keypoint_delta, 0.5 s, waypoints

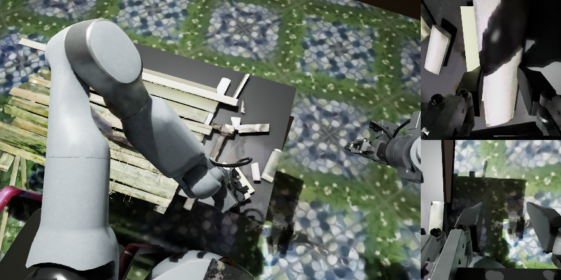R 409 796 304, -8 92 38, 93 20 -31, 46. L 73 937 249, 32 93 20, -78 38 -50, 35. Camera 914, 0 92 39, 100 0 0

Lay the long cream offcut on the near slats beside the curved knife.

R500500500496499501504501499 L507447510527487517473513482
